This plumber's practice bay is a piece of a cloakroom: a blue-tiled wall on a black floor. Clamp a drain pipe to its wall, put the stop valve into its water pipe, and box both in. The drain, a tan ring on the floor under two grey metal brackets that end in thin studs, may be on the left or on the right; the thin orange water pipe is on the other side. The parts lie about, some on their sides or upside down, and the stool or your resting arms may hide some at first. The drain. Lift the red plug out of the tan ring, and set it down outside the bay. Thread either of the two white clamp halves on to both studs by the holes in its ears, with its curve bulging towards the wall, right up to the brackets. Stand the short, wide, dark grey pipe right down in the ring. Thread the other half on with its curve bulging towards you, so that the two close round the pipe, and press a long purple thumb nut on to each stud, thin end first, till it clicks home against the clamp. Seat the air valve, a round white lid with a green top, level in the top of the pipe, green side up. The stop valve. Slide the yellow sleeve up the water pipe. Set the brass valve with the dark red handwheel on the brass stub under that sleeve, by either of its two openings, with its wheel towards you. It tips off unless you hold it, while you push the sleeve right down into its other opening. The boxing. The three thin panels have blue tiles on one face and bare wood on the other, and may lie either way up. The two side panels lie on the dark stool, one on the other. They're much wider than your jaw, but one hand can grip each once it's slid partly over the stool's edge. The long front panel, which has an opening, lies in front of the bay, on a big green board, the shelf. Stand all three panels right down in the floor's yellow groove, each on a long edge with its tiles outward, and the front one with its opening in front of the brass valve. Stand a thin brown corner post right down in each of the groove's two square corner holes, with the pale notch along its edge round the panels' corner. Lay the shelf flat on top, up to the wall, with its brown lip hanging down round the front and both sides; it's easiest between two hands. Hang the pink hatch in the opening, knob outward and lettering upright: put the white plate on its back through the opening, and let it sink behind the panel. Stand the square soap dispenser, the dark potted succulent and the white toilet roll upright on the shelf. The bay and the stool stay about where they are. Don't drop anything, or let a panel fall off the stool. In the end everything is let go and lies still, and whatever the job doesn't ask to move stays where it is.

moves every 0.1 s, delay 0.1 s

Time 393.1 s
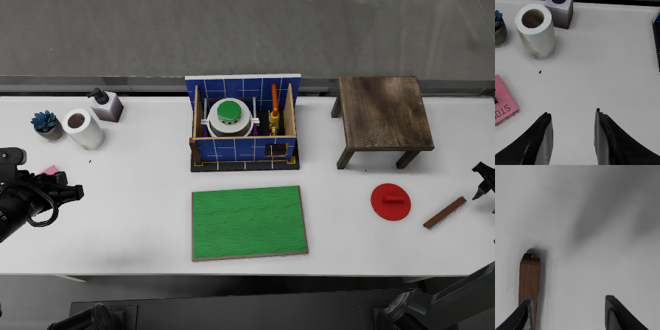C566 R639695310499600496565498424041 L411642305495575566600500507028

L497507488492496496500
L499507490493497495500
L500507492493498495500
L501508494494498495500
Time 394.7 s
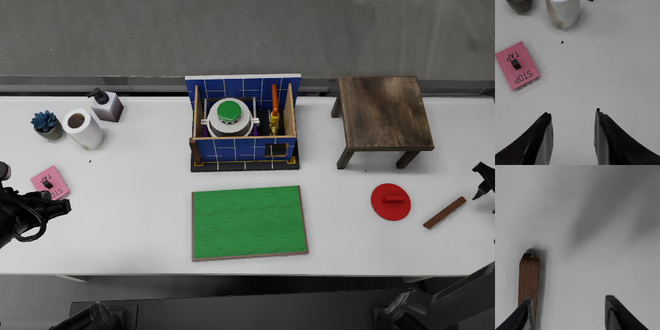C566 R639695310499600496565498424041 L407641296488580559599503516028

L502502501
hold
hold
hold
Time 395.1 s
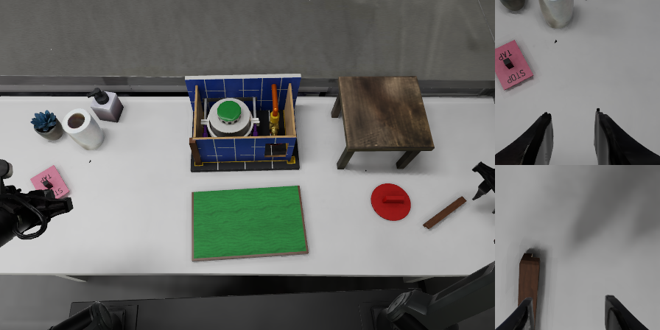C566 R639695310499600496565498424041 L408642297491581558599500516028

hold
R493494512507500500500
R486488524513499499500
R479480534520499498500
R475476542524500497500
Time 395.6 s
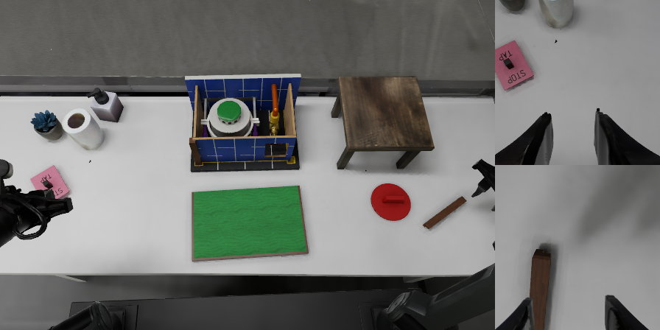C566 R636692313499600503565502424041 L408642297491581558599500515028

R473472543526501497500
R474470543527502497500
R475468540527503496500
R476466538527503496500
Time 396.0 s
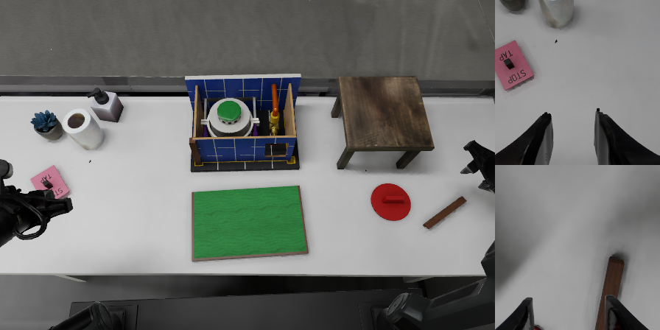C566 R627683324502596528566520428041 L408642297491581558599501515028

R476464536528504496500
R475463534528505497500
R472466529527506497500
R470470524525506498500
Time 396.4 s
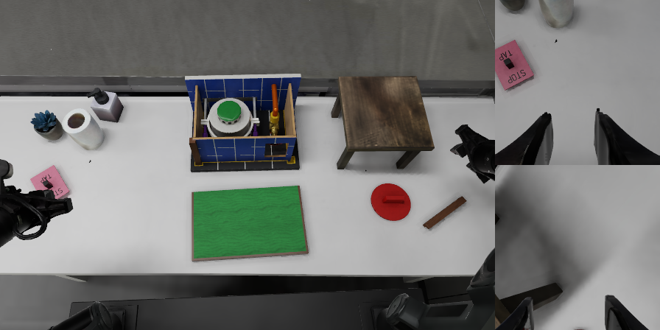C566 R617672332505585553565538434041 L408642297491581558599500515028

R476477519520506498500
R475481514520507499500
R472482510521508499500
R478485507519509499500
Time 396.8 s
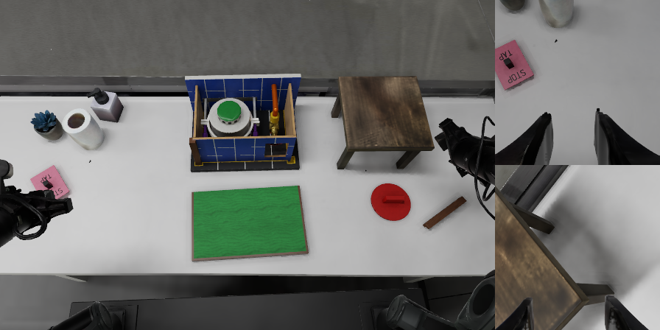C566 R605666335506572569564550442041 L408642297491581558599500515028

R480493499517511497500
R481502491515512496500
R481507487514513495500
R489511481512514493500
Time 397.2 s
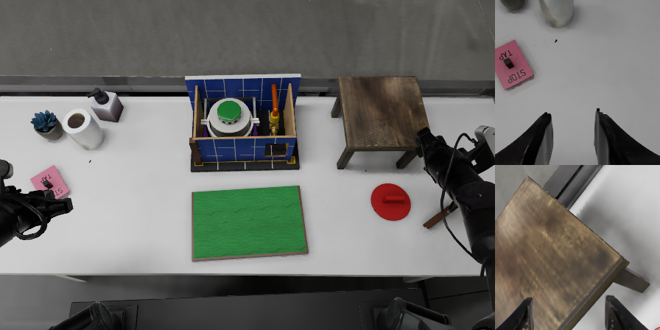C566 R595664333510560579562558448041 L408642297491581558599500515028

R497513475511514491500
R501514472510514491500
R510519474504513489500
R518523475498514488500
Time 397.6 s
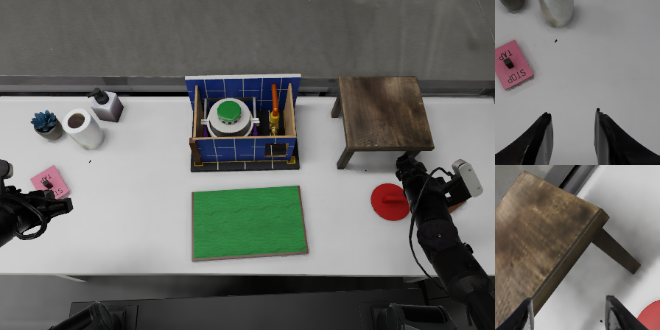C566 R587670322522550584560560448041 L408642297491581558599500515028

R523525477494514487500
R526528480489513485500
R527533482484512485500
R523527488486509486500
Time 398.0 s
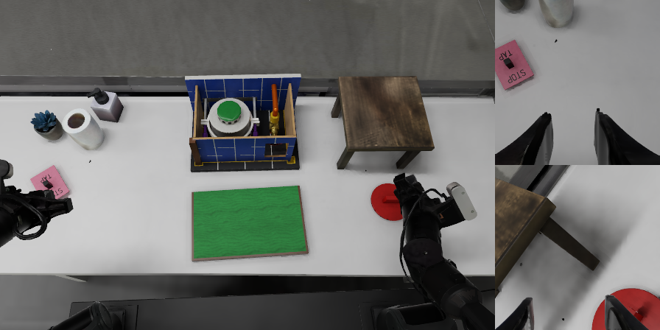C566 R591678314535552578558553438041 L408642297491581558599500515028

R522529485484508486500
R523531482482508484500
R520523486485506486500
R521519485485505485500
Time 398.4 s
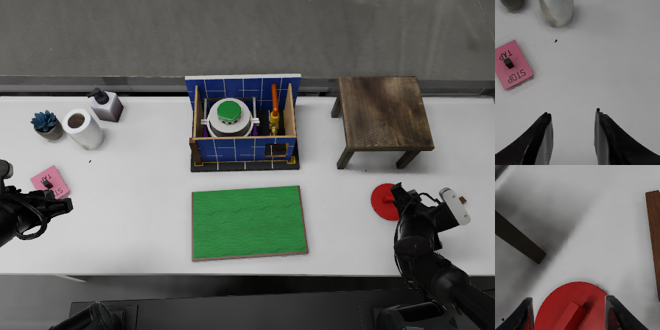C566 R596688309545561565557537427041 L408642297491581558599500515028

R521517484486505485500
R521517482485505485500
R518512486489504486500
R517509487490503487500
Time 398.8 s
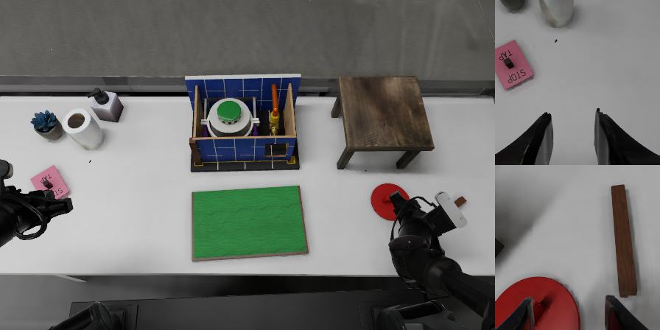C566 R599693305552565556556523421041 L408642297491581558599500515028

R517507488490503487500
R517506488491503487500
R517505488491503487500
R516504488492503487500
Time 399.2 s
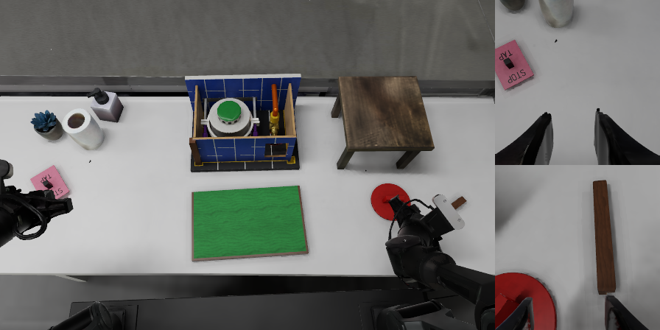C566 R601696302556566550556515418041 L408642297491581558599500515028

R516503488492503488500
R516503488492502488500
R516502490492502488500
R515500492494502489500
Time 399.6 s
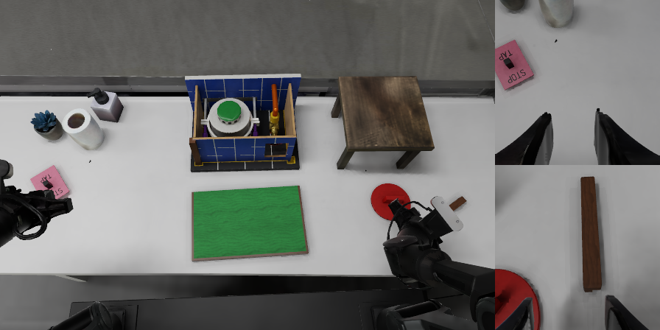C566 R602697300558567546555509417041 L408642297491581558599500515028

R514499493495502489500
R513498495496501490500
R513498495496501490500
R512497495497501490500
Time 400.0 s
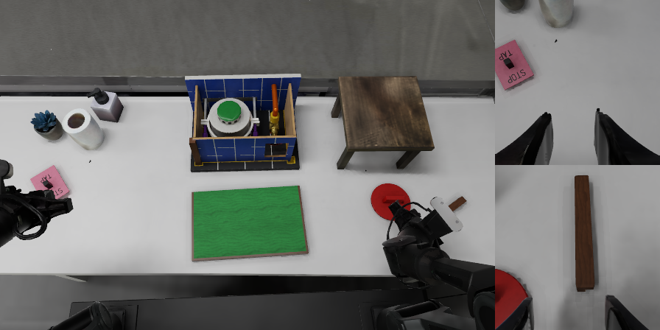C566 R602698299559567545555507417041 L408642297491581558599500515028

R512498495497501490500
R511497496498501492500
R508496499499501494500
R505497500500501497500
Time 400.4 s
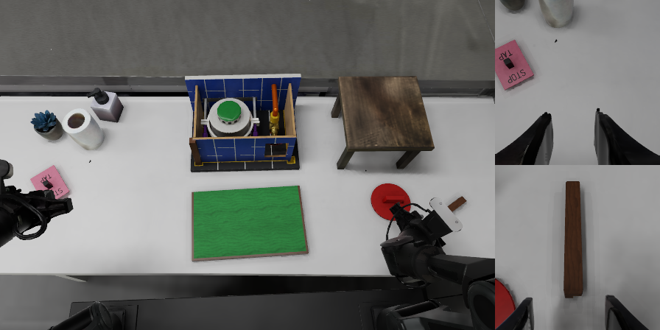C566 R604698298563565542555501416041 L408642297491581558599500515028

R503498500
hold
hold
hold
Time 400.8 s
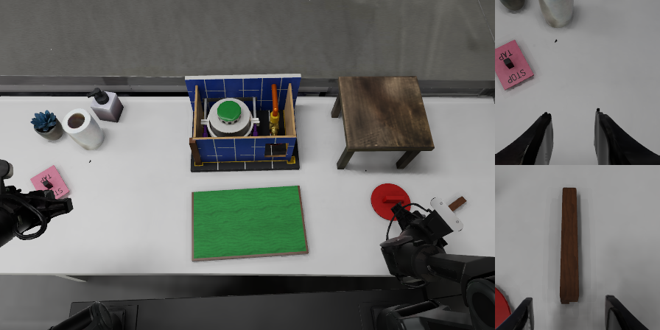C566 R605697298565563542555500416041 L408642297491581558599500515028

R508507505
R514513509
R515516512
R510513511
R508510511
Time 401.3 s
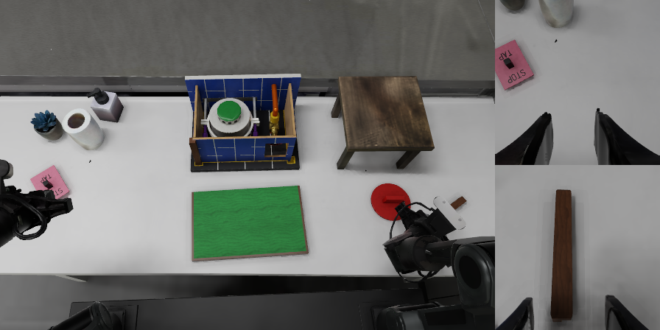C566 R610701300566563541554498416041 L408642297491581558599500515028

R508508509
R508506508
R508504507503501500500
R507502507503502499500
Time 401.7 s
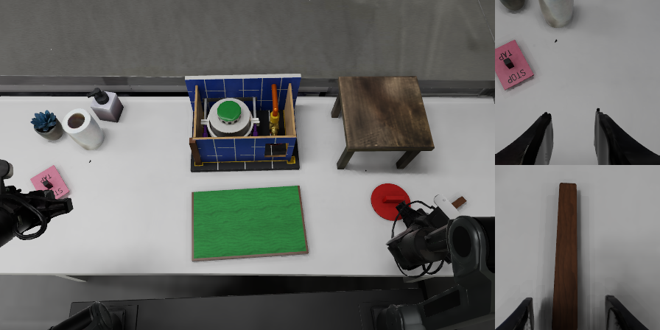C566 R612705301564565541556497417041 L408642297491581558599500515028

R507501507504502499500
R508500507503502500500
R509500506503502500500
R507499506503502500500
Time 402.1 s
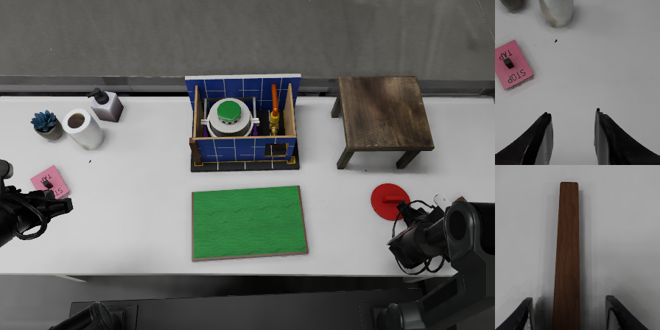C566 R613707303564564541556498417041 L408642297491581558599500515028

R505498504503502500500
R504496504503503499500
R504495503503503499500
R503494503503503499500
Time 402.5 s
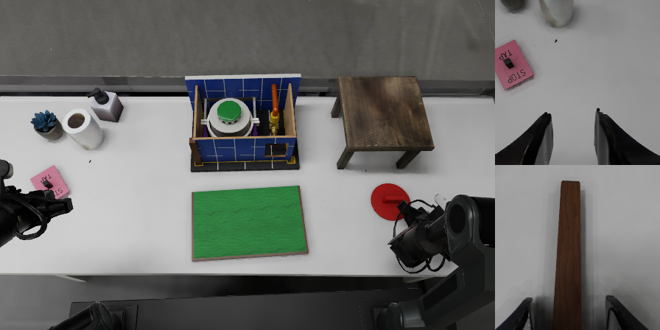C566 R614708303564564542556497417041 L408642297491581558599500515028

R503494502503503500460
R502495502503502500460
R501496502503501500473
R501497501502501500485
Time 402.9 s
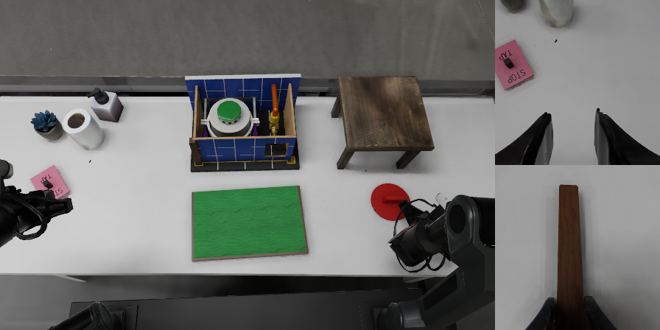C566 R615708304565564541555498416015 L408642297491581558599500515028

R501497501501500500485
R501498501501500499485
hold
hold
